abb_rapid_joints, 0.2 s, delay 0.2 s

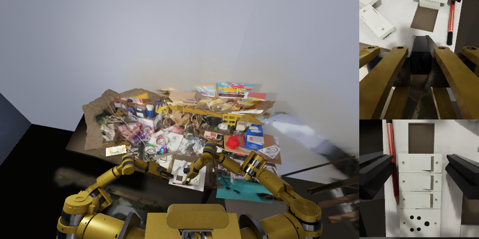R joints -36 87 41 -79 46 96 -11, 363 2 25, 7 30 -95, 98 -20 1, 68. L joints 52 68 -46 -100 -59 73 24, 377 96 21, 2 -67 -74, -100 -3 0, 0. Camera -103 50 1198, 66 -1 -75, 0 -100 1
T_ROB_R: MoveAbsJ [-36.3,86.7,41.0,-78.6,45.8,95.6,-10.8], vmax, fine, tool0;
T_ROB_R: g_MoveTo 68.3;
T_ROB_L: MoveAbsJ [52.2,68.4,-46.1,-99.6,-59.3,73.3,23.8], vmax, fine, tool0;
T_ROB_L: g_MoveTo 0.0;

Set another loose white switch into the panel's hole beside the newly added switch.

T_ROB_R: MoveAbsJ [-35.9,86.7,41.1,-78.9,46.0,96.1,-10.4], vmax, fine, tool0;
T_ROB_R: g_MoveTo 71.3;
